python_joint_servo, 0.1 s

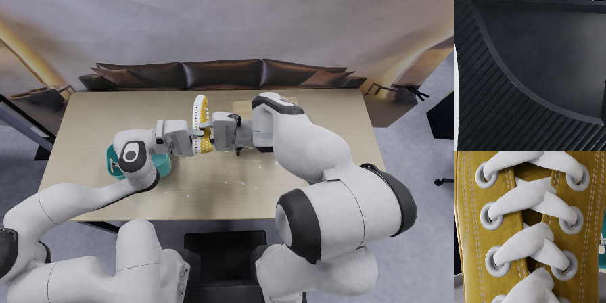R joints 25 -4 -15 -146 97 96 -6, 412 45 335, 0 100 1, -4 1 -100, 77. L joints 99 85 -92 -158 -10 149 52, 389 51 334, 0 -100 -1, 0 -1 100, 67. Camera -14 -26 1065, 44 -1 -90, -4 -100 -1
right.servo_j([0.430, -0.065, -0.267, -2.545, 1.698, 1.675, -0.099])
right.gripper.move(0.077)
left.servo_j([1.727, 1.480, -1.605, -2.753, -0.176, 2.593, 0.915])
left.gripper.move(0.067)

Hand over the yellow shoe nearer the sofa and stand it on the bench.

right.servo_j([0.437, -0.045, -0.261, -2.521, 1.708, 1.685, -0.087])
right.gripper.move(0.078)
left.servo_j([1.727, 1.479, -1.605, -2.751, -0.176, 2.588, 0.914])
left.gripper.move(0.026)
